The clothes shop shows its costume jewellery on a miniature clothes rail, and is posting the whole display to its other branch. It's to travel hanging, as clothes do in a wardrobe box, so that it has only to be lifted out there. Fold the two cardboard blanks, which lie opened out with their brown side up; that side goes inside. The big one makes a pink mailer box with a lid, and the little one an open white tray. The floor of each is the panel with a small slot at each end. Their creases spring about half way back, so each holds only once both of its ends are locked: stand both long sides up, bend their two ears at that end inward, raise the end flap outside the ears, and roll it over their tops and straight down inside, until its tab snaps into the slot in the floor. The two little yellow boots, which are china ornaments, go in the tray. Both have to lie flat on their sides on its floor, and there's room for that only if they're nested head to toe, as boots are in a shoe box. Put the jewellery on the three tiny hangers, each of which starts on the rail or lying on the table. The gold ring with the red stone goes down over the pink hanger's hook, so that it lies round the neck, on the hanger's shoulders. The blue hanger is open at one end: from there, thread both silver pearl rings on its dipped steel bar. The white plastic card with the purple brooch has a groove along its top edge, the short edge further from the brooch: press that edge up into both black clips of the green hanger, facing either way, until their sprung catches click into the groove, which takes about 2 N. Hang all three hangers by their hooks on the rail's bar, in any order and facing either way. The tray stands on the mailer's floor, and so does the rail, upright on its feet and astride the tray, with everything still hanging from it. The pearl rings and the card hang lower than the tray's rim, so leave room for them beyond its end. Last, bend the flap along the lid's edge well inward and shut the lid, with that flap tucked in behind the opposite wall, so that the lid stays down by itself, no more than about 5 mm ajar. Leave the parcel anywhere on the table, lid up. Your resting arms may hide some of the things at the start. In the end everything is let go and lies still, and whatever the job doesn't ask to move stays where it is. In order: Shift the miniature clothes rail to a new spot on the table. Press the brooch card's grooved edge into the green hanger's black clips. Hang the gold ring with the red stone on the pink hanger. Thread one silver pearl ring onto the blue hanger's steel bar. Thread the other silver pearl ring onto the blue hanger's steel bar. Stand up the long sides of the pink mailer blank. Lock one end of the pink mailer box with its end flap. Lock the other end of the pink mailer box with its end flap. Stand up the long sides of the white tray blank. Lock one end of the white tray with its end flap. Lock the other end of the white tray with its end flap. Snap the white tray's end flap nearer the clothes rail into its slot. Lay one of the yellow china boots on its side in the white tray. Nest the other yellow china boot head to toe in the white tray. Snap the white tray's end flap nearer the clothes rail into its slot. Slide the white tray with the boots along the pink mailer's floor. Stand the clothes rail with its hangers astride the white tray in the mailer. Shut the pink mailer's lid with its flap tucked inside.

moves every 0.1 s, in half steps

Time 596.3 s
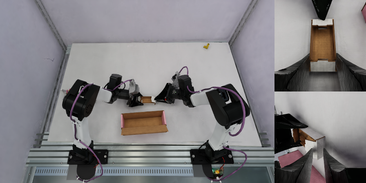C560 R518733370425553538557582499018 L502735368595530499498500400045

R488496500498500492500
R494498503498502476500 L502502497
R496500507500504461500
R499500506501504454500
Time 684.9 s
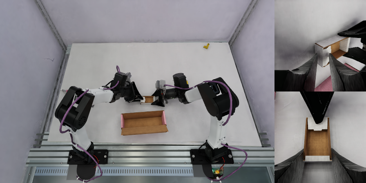C560 R511735368405531500500501600045 L498733372561570537576434501021

L497500489498500520500
L497500489498500520500
L495500488498500520500
L494500490497498517500
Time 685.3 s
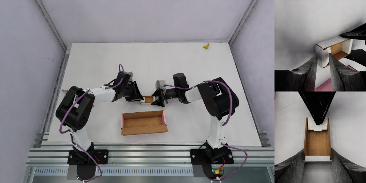C560 R511735368405531500500501600045 L499734372555574538580440500021

L494500490496498514500
L494500490495500509500
L494500487494500506500
L495500485495500504500
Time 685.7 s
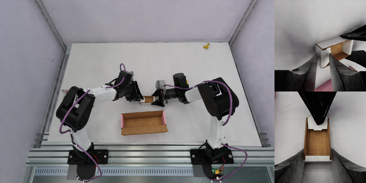C560 R511735368405531500500501600045 L499733372552576538583444500021

L495502485495500504500
L496502486
L496500486
L496500486
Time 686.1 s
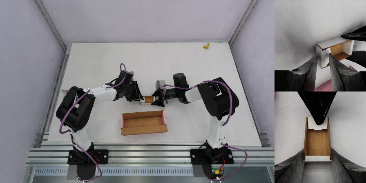C560 R511735368405531500500501600045 L498734372551577538584445501021

L495500488
L498500492
L500500496
hold
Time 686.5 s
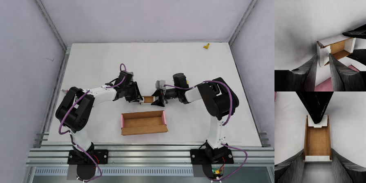C560 R511735368405530500500501600045 L498733371550578537584446501021

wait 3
L503502499500500504500
L503502499500500507500
L503502499499500509500
L501500505500498512500
L500500507499498513500
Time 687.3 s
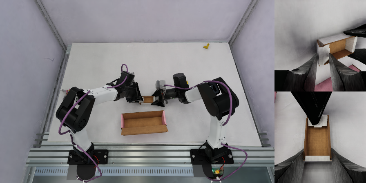C560 R511735368405530499500501600045 L498734370547581536586450501021

L502500508501498514500
L502502508501500514500
L501504510501500514500
L503504511501500514500
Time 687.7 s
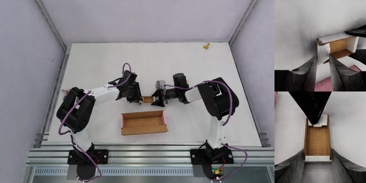C560 R511735368405530499499501600045 L498733369541584536589455502021

L504506514501500514500
L504508514503500515500
L504508514503500515500
L504508514503500515500
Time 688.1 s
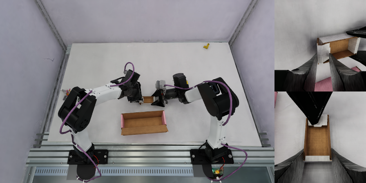C560 R511735368405530499499501600045 L498733369535586536592462502021

L502510513502500517500
L502510513502502517500
L502510513502502517495
L502510513502502517495
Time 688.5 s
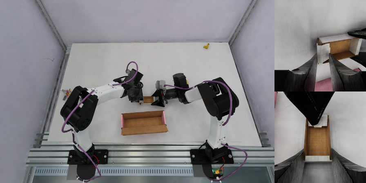C560 R511735368405530499499501600045 L498733369529589536595468502019

L502510513501500519495
L502510513502500517500
L502510513501500514500
L502510513502500508500
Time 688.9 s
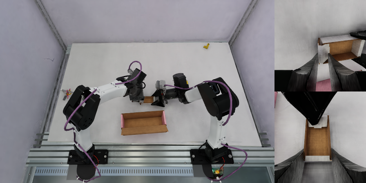C560 R511735368405530499499501600045 L498733369523590536597475501017

L502510513
L502510513
L502510513
L502510513
